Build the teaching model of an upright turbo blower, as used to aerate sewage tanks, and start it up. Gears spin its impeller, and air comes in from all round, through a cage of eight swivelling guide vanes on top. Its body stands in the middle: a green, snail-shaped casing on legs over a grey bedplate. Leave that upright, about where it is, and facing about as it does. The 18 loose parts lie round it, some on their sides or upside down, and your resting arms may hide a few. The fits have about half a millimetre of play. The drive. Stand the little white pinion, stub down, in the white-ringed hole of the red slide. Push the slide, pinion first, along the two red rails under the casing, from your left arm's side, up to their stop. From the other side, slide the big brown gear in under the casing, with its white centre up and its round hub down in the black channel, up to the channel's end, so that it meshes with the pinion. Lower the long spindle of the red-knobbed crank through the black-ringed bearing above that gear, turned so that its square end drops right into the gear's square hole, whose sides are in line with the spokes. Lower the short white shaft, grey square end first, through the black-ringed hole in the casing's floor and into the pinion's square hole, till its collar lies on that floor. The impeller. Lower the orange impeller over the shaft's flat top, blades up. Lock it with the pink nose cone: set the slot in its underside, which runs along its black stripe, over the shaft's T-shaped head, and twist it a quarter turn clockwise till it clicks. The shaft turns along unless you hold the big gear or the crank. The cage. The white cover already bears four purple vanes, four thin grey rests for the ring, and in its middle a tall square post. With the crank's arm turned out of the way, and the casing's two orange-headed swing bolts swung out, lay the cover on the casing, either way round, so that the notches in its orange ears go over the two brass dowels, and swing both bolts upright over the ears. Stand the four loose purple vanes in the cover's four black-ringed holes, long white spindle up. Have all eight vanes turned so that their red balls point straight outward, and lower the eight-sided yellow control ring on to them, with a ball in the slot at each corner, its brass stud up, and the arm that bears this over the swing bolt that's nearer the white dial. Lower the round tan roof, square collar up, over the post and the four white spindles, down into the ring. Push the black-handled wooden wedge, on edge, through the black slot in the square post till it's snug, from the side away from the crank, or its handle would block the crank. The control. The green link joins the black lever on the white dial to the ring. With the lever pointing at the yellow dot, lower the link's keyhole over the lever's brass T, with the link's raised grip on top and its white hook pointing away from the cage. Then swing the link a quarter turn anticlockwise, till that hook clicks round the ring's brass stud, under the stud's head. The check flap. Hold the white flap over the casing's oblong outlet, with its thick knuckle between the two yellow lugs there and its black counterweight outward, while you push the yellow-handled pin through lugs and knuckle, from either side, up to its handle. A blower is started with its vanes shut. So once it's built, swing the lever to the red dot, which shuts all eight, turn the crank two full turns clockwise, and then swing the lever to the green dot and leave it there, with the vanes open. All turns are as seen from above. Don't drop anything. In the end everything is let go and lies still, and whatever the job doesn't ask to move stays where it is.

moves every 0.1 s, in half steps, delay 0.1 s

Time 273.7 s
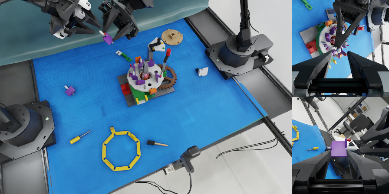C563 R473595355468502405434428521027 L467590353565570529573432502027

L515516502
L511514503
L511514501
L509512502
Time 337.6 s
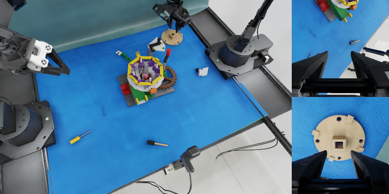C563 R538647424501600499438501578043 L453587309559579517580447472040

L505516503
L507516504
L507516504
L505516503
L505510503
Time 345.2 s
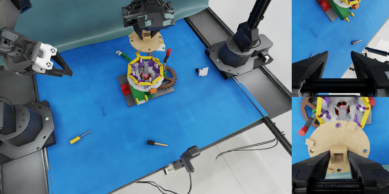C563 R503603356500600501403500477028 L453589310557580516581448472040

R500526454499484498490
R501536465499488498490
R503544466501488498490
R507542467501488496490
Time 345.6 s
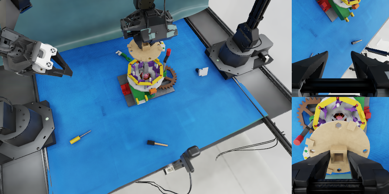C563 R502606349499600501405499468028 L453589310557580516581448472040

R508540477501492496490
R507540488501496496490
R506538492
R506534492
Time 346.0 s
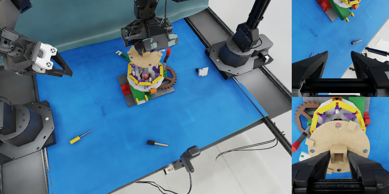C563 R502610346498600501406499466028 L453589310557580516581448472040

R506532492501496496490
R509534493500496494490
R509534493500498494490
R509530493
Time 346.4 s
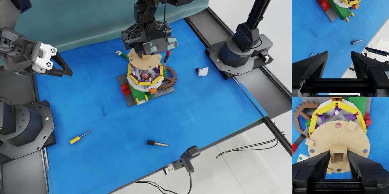C563 R502613346499600501406499465028 L453589310557580516581448472040

R507524494
R507520494
R508518492
R509516493
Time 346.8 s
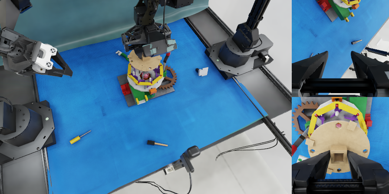C563 R502614346499600501406499465028 L453589310557580516581448472040

R509516493
R507512494
R504508493
R501504496
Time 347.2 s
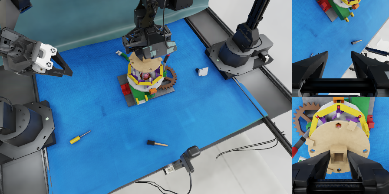C563 R503616346501600501406501465028 L453589310557580516581448472040

R502502499
hold
hold
hold
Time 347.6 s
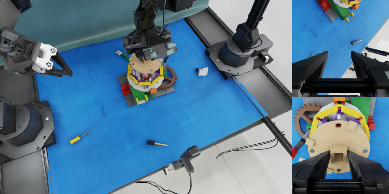C563 R503617345501600501407501464028 L453589310557580516581448472040

hold
R500502500
R498504501
R498510501
R500514500
R500514500
R500514500
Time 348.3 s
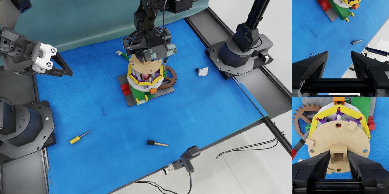C563 R503618345501600501407501464028 L453589310557580516581448472040

R500514500
R500516500
R498516501
R498512501
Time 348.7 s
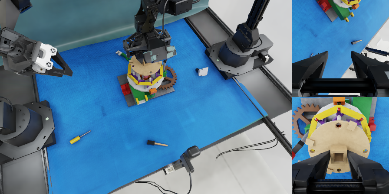C563 R503620345501600501407501464028 L453589310557580516581448472040

R500506500
R501504502
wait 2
R500512500
R500520500
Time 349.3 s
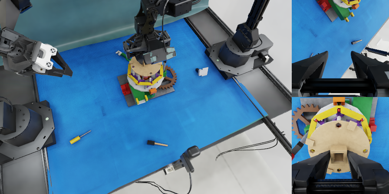C563 R503621345501600501407501464028 L453589310557580516581448472040

R500518500
R500518500
R500518500
R500520500
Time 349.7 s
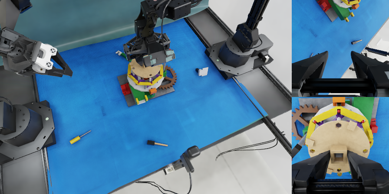C563 R503624345501600501407501464028 L453589310557580516581448472040

R500518500
R500518500
R500518500
R500514500
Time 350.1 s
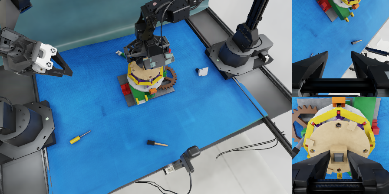C563 R503627345501600501407501464028 L453589310557580516581448472040

R500508500
hold
hold
hold
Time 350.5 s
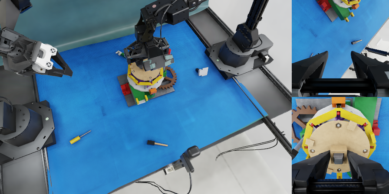C563 R503628345501600501407501464028 L453589310557580516581448472040

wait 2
R500504500
R500508500
R500512500
R500514500
R500514500
R500514500
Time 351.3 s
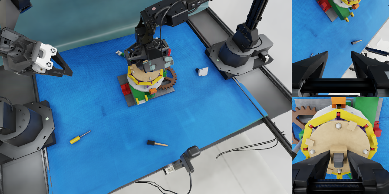C563 R503630345501600501407501464028 L453589310557580516581448472040

R500510500
hold
hold
hold
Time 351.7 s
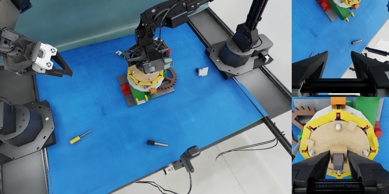C563 R503631345501600501407501464028 L453589310557580516581448472040

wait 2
R500500500500498500526
R500500500500498500526
R500500500500500500522
R500500500500500500505
hold
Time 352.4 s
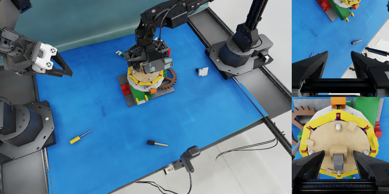C563 R503632345501600501407501464052 L453589310557580516581448472040

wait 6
R500476500 L516492498504512505500
R500452500 L534482495508522508500
R504426501499504504500 L550486493511530509500
R507404504497508513500 L555494489511532509500
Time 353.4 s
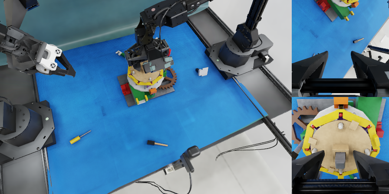C563 R504629346503600501407504464052 L456589310555582514580452464040

R509404504496508516500 L550500493510528508500
R516404504493510519500 L550502493510526506500
R524408506493514521500 L551504490510526506500
R534406509491516521500 L553506488510526506500
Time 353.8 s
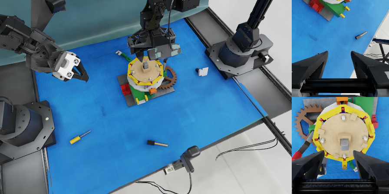C563 R506616347497600500405497469052 L465591308551586510576461448040

R525436510494512514500 L535500492507518502500
R532442510494512514500 L537500492506520500500
R541442514492516517500 L543506490509522502500
R550428517491518521500 L550512484509526504500
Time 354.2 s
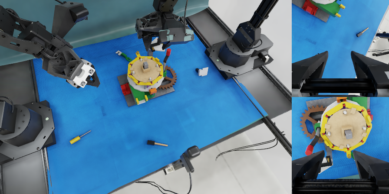C563 R512605349488599496403487477052 L471594307548588507570467437040

R534446511494512516500 L536504488506518500500
R537452513492512515500 L536506488506520500500
R548454516490516517500 L544510486508524500500
R557444520487520520500 L550518480509528502500
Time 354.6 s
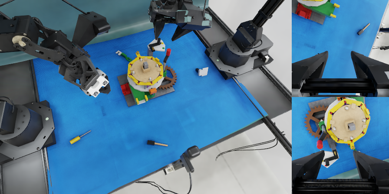C563 R519596351478597493404478486052 L478599305544590504563473427040

R562448522485522523500 L553524475509530504500
R567456523485522523500 L553528475509530504500
R562464520485518521500 L547524477509528502500
R562476520484518519500 L549528474509530502500
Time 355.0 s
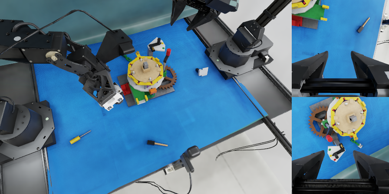C563 R530587356465593489406465501052 L486607301539592501550480416040

R566484521482520519500 L552534471509532502500
R555490518484520517500 L547528475508528500500
R550512517484518517500 L544530471508528500495
R550532517484516517500 L545536469508530500495
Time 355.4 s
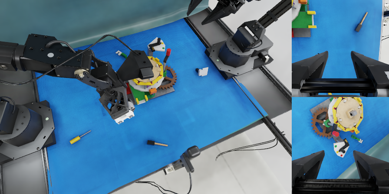C563 R542583360453587484412455515052 L493616297535594499534486407039

R545536514485514514500 L542534472506528500500
R525524508491510507500 L541536468506528500500
R505514503496506501500 L540540466506528500500
R496508499 L540540464506528500500
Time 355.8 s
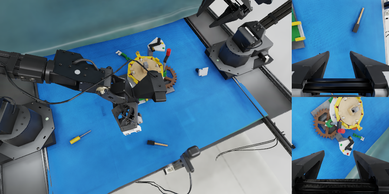C563 R549587363445581482417449524052 L499626292530595497517492402036

R494506500 L536542465506528498500
R493506498 L534544466506528498500
R493506498 L534544466506526498500
R494504500 L526524474503518497500
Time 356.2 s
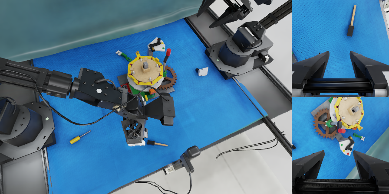C563 R549587363444581482418449525052 L503638286525597496500496400036

R496502499 L523516479503514495500
R496502499 L522512483503512495500
L521512486501510496500
L519506485500508494500
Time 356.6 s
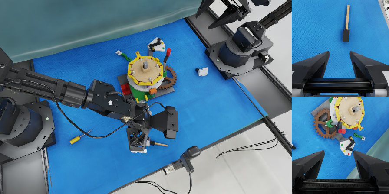C563 R549588362445582482417450525052 L505646284523597496491498400036

L517498485500506494500
L517494487500506494500
L515492488500506494500
L516490489500506494500
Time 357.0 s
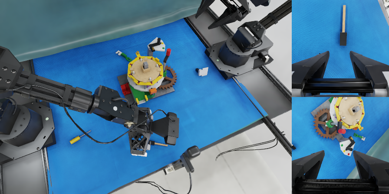C563 R549588362445582482417450525052 L506651282522598496487498401036

L516490491500504494500
L516490491500504494500
L516484491500504492500
L514478492498502492500
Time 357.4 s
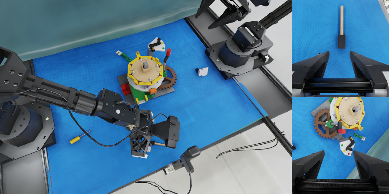C563 R549588362445582482417450525052 L507654281521598496485499401036

L513474494498500492500
L513474494498500492500
L513474494500500492500
L513474494498500494500
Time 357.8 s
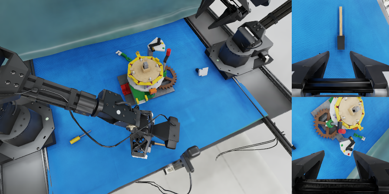C563 R549588362445582482417450525052 L507654281521598495484499401036

L509476495
L508478498
L504484499
L502490499
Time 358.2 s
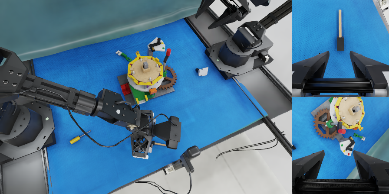C563 R549588362445582482417450525052 L508652280523597495484499401036

L502494499
hold
hold
hold
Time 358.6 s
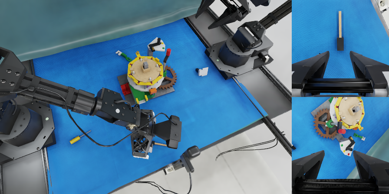C563 R549588362445582482417450525052 L508651280524597495484499401036

hold
L506522498
L512544499
L510544497
L506550498
L508550498
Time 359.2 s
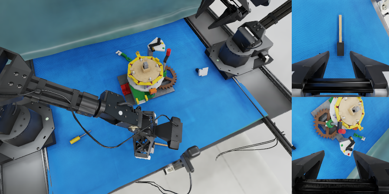C563 R549588362445582482417450525052 L510654280525597495484499401036

L504542499
L499532498
L499524498
L499520498
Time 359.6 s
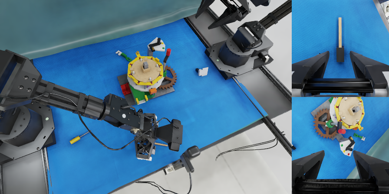C563 R549588362445582482417450525052 L511658280525597495484499401036

L498520501
L496518501
L496518501
L496516501
L494516502
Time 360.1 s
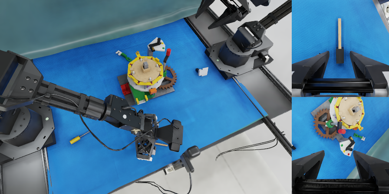C563 R549588362445582482417450525052 L512659280525597495484499401036

L496512501501500502465
L496510501500500500465
L496506501500500500479
L496504501500500500488
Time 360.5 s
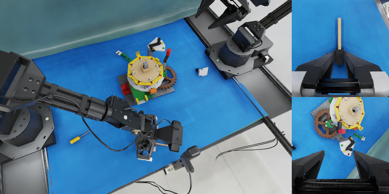C563 R549588362445582482417450525052 L512660280525597495484499401013

L494504500501500502488
L496502501501500502488
L496502501
L496502501
L496502501
L496502501
L496490501
L496478501
L498466501
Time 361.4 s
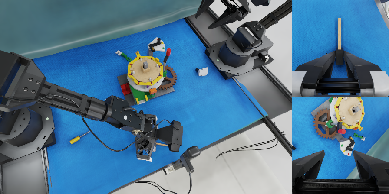C563 R549588362445582482417450525052 L511660280524597495483499401013

L502458499
L510460499
L512468499500500494490
L514474498500500492490
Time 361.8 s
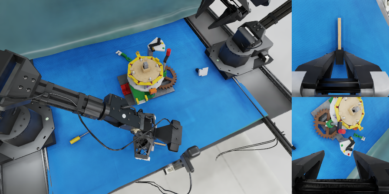C563 R549588362445582482417450525052 L509658280521598495483499401013

L516476498498498492490
L516474498498498492490
L514476498498498492490
L514480498498498494490
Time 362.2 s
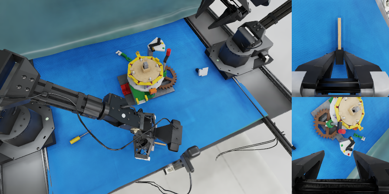C563 R549588362445582482417450525052 L509657280522597495483499401013

L510486499
L506494500
L504496499
hold
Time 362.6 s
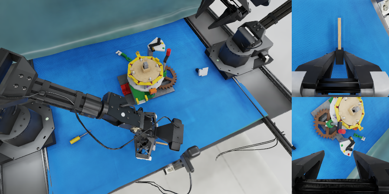C563 R549588362445582482417450525052 L511655280524597495483499401013

hold
hold
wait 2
L498476515500498500490
L498452532500494500490
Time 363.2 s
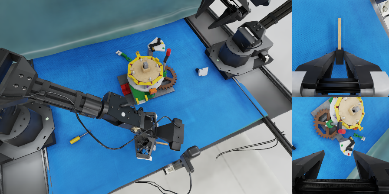C563 R549588362445582482417450525052 L511655280524597495484499401013

L496432561502488501490
L491426589502480501490
L484428606503478503490
L478428610503476503490
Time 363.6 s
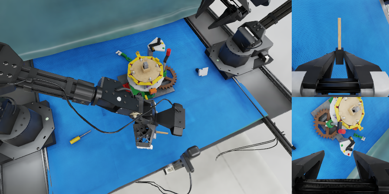C563 R549588362445582482417450525052 L510643289523597497491499400013

L469432608501476504490
L463436608501476504490
L462448595501478504490
L463456583503480503490
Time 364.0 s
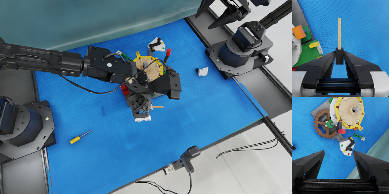C563 R549588362445582482417450525052 L505632307522598501506500400013

L465464570503484503490
L462466566501484504490
L457468570501482504490
L457470570501482504490
